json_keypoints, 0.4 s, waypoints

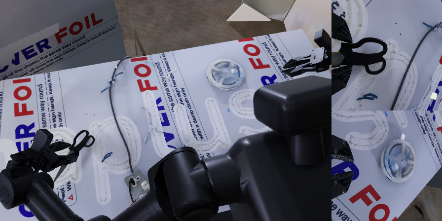R 425 -360 135, 35 51 -79, 83 -56 1, 19. L 304 590 49, 40 -46 -79, -76 -66 0, 44. Camera -60 288 1009, 42 -10 -90, -23 -97 0
{"right": {"points": [382.8, -421.0, 229.0, 408.2, -348.9, 134.4, 440.8, -370.8, 134.6]}, "left": {"points": [256.8, 646.0, 144.4, 280.1, 569.5, 49.3, 328.5, 611.5, 49.0]}}

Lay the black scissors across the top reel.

{"right": {"points": [382.8, -421.0, 228.8, 408.0, -348.8, 134.3, 440.8, -370.8, 134.5]}, "left": {"points": [310.2, 492.7, 158.6, 348.7, 428.8, 64.1, 364.3, 441.3, 64.1]}}
